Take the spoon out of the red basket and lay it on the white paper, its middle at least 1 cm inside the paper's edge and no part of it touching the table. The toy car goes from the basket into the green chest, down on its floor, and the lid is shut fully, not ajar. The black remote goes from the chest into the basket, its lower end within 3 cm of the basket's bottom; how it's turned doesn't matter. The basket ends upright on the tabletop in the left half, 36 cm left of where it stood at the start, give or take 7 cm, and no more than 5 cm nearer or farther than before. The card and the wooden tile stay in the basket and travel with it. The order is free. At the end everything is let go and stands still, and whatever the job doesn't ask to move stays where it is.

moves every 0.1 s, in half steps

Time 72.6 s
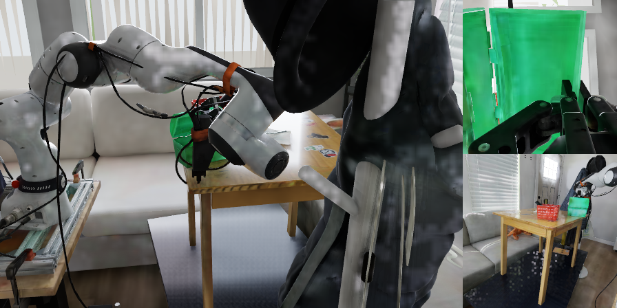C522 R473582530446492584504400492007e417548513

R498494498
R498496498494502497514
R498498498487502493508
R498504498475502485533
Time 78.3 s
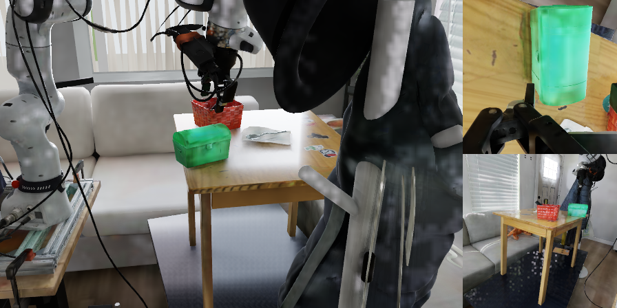C522 R483574514481594528449466579070e384513536

hold
hold
hold
hold
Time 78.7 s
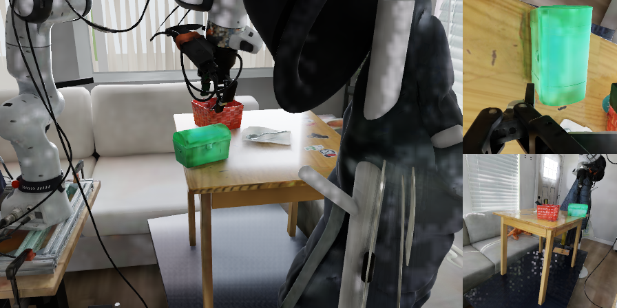C522 R483574514481594528449466579070e384513536

hold
hold
hold
hold
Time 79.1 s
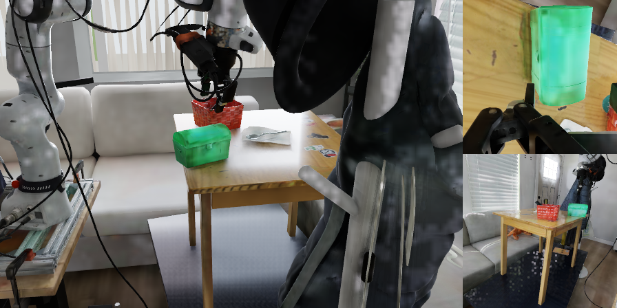C522 R483574514481594528449466579070e384513536

done
